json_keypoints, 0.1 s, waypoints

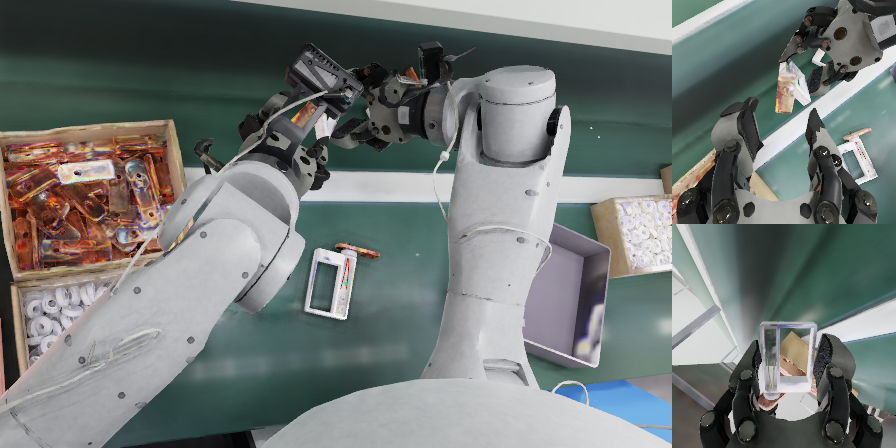R 484 -127 112, 38 53 -76, -73 -33 -59, 62. L 419 -51 182, 66 -50 -56, -60 -80 0, 46. Camera 143 207 840, 23 -39 -89, -10 -92 38
{"right": {"points": [439.0, -190.4, 202.9, 514.2, -113.3, 136.0, 454.3, -140.1, 87.5]}, "left": {"points": [339.9, 9.3, 249.1, 398.8, -77.4, 181.8, 438.9, -24.5, 181.6]}}

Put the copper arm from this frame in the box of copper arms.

{"right": {"points": [437.8, -191.1, 201.1, 498.4, -120.8, 122.2, 468.2, -134.6, 97.6]}, "left": {"points": [343.3, 3.6, 248.3, 402.6, -82.9, 181.2, 442.3, -30.4, 181.0]}}
